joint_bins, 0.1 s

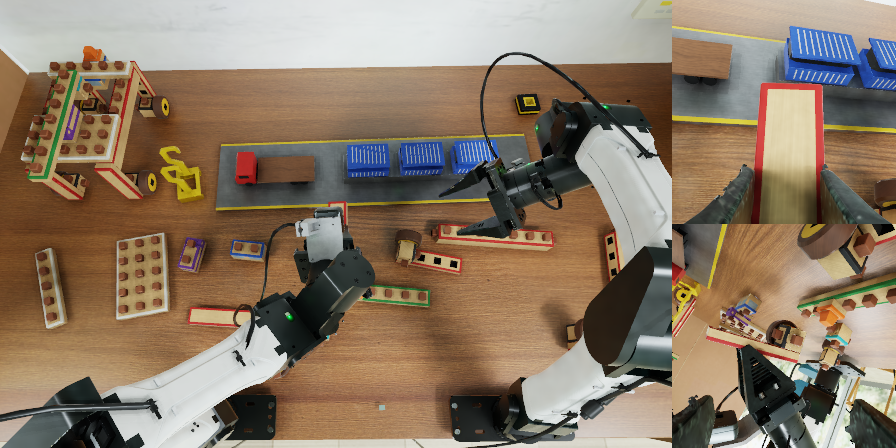R joints -6 107 87 -86 -49 38, 313 -151 183, -10 77 -63, -80 -44 -41, 65. L joints -51 77 33 5 -36 -37, 295 43 137, 86 -13 -50, -3 -98 19, 31. Camera 60 36 785, 36 1 -93, 0 -100 -1

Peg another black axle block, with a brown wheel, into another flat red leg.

128 128 128 128 128 128 176 134 126 130 110 135 137 0
